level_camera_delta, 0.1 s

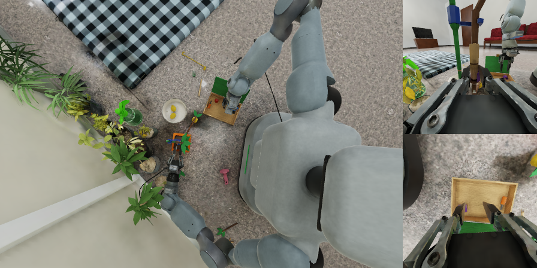R 152 1143 221, -4 98 -18, -97 0 23, 43. L -130 995 -2, 16 0 99, 99 1 -16, 19. Camera 1251, -1 100 6, 100 1 0

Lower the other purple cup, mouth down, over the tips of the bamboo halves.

R517509504506500499501 L500500500500500500493
